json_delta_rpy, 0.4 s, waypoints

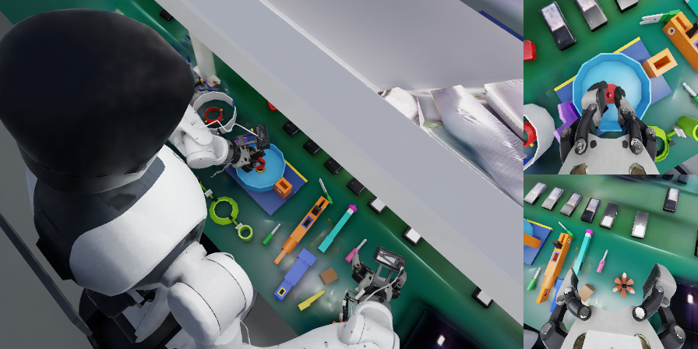R 350 -460 164, 75 28 -60, 34 -94 0, 120. L 355 -1 86, 58 -36 -73, -53 -85 0, 11. Camera 54 -318 1131, 24 25 -94, 71 -70 0

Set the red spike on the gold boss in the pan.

{"left": {"position": {"x": 1.9, "y": -3.0, "z": -8.3}, "rotation": {"roll": -0.9, "pitch": -1.3, "yaw": 1.2}, "grip": 0.00}}
